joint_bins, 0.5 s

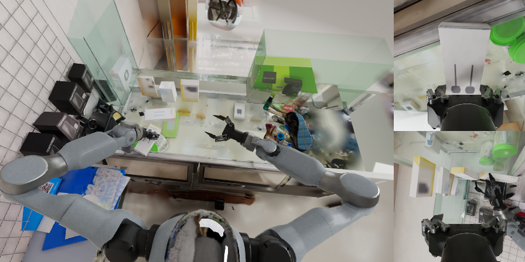R joints -148 -35 84 105 -104 -29 15, 520 -12 164, 38 92 -6, -92 37 -15, 93. L joints 108 28 -47 -112 63 -26 15, 515 294 8, 47 -18 -87, 34 94 -1, 76. Camera 43 18 1038, 44 3 -90, 9 -100 1

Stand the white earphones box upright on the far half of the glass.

128 128 128 128 128 128 128 234 128 128 128 128 128 128 128 162
